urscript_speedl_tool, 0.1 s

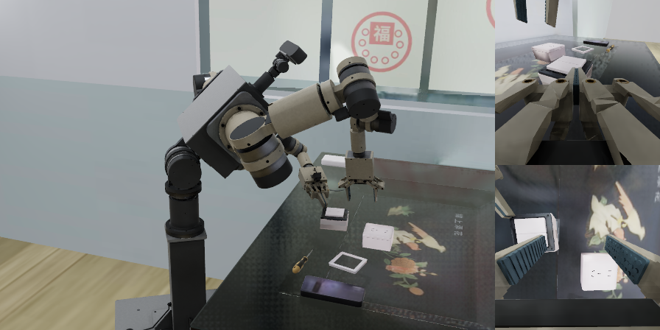R 366 749 1728, 17 94 29, 95 -8 -29, 76. L 258 803 1826, 19 27 -94, -98 0 -20, 0. Base. Camera 856, 0 34 94, 100 0 0

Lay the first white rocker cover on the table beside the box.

speedl(in_tool([-0.011, -0.211, 0.073, 0.25, -0.36, -0.07]), a=5) # right
rq_move(0) # right
speedl(in_tool([-0.004, 0.000, 0.007, 0.00, 0.00, 0.00]), a=5) # left
rq_move(255) # left
set_base([0.000, 0.000, 0.00])
